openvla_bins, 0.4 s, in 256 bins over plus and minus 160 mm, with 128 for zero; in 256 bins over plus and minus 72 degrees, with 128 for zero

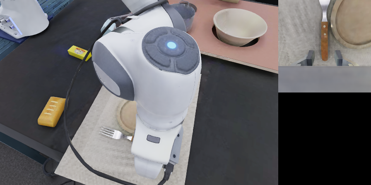R 42 121 451, 2 58 81, 29 -78 55, 42. Camera 481, -2 -58 -81

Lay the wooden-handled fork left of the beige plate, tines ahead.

128 135 138 128 128 128 132
